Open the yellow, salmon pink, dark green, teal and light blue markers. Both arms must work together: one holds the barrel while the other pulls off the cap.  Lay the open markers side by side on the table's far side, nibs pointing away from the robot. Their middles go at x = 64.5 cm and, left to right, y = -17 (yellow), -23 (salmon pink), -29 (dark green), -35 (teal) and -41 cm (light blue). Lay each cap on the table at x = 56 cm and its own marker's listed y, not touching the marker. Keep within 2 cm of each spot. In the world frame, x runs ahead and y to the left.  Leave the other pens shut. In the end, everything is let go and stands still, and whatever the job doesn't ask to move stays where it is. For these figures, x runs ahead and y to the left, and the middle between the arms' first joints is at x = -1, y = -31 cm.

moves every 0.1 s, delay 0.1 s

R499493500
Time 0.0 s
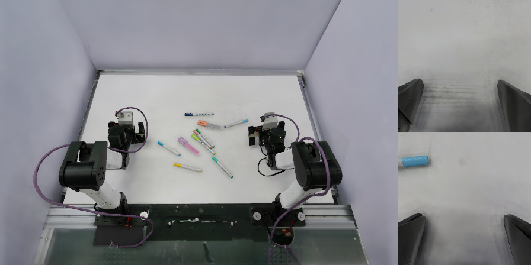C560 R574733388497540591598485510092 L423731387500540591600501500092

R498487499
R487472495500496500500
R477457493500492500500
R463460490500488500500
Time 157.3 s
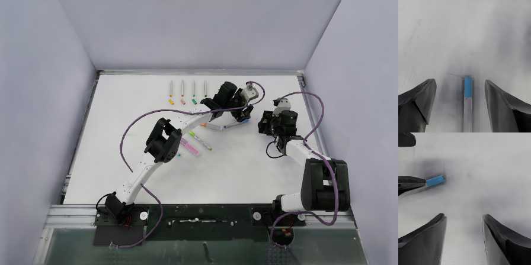C560 R574719390489553584599514504040 L557720406583547530534499406061

R500497501 L505526496
R500498500 L505525496
L505525496
L505525496
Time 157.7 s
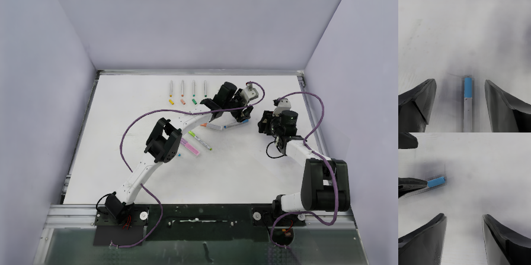C560 R574718390489552584599514505040 L557721406583546530534499406061

L505525496
L505525496
L505525496
L505525496
L504523496
L503515496
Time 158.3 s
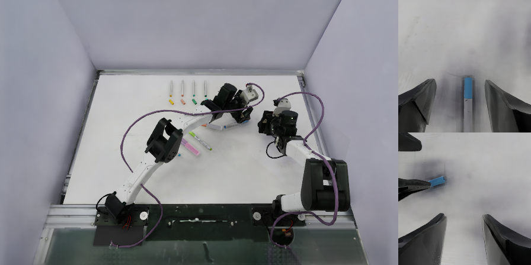C560 R574718390489552584599514505040 L557725406583547529534499406061

L502504497
L503496499
L503494499
L502494500
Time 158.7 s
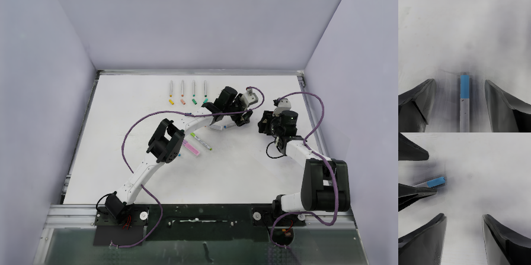C560 R574718390489552585599514505040 L558728405583549528533498406061

L502495500
L502495500
L502495500
L501495500
L502495500
L501495500
L501495500
L501495500
L501495500
L502498498501500500470
L502501497501500500470
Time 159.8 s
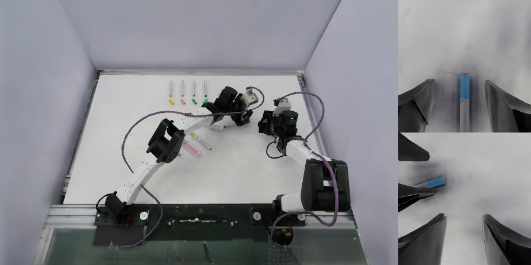C560 R574718390489552585599514505040 L558728405583548528533498406058

L503508495501500500478
L502515495
L501516497
L501513500
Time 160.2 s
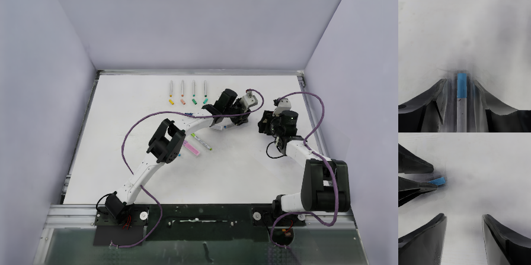C560 R574718390489552585599514505040 L558732404583549527533497406032

L501511503
L501512503
L499515502
L497518501499499501500
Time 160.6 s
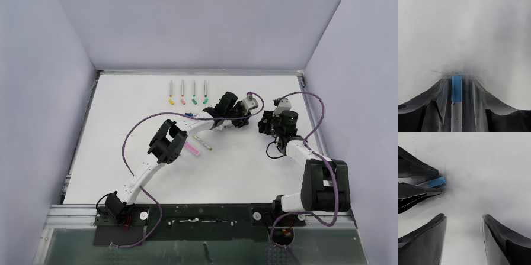C560 R574718390489552585599514505040 L559734403584548527532498405032

L495518500
L494521498498498503500
L493521498497498504500
L492522497496498505500
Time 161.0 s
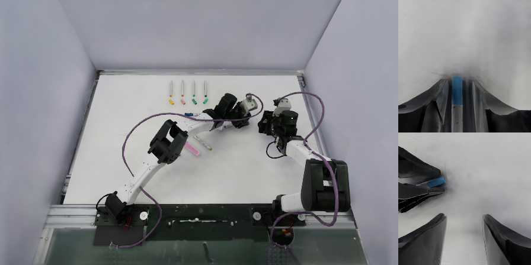C560 R574718390489552584599514505040 L560735403585545528531499405032

L491522497496498506468
L491522497496498506468
L491523497496498506480
L491522497496498506490
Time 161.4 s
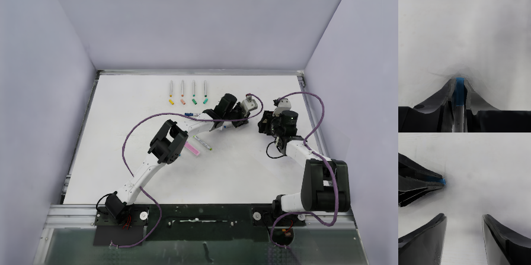C560 R574718390489552584599514505040 L560735403585545527531499405011

L491522497496498506490
L491522497496498506490
L491522497496498506490
L491522498496498506490
L491522498496498506490
L491522498496498505490
L491515498496498505490
L491508497496498505490
L491493497497498504490
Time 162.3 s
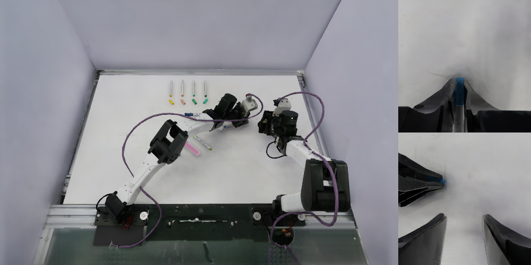C560 R574718390489552584599514505040 L560735403585544528531499405011

L491478498498498503490
L491470497498498503490
L492456498499498502490
L494441500501498499490
